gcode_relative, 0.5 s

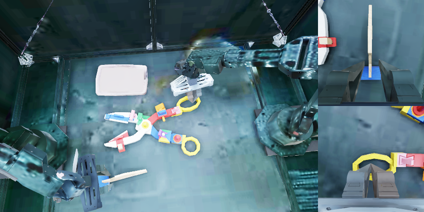R 142 -126 56, -23 -7 -97, -22 98 -2, 0. L -131 191 106, 6 -34 -94, -99 -17 0, 28. Camera -168 27 795, 37 -3 -93, -9 -100 -1

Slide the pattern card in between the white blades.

T1 G91 G1 X-0.1 Y-0.1 Z0.0
T2 G91 G1 X0.0 Y0.2 Z-19.9 A-0.1 B0.1 C-0.2 S28.5
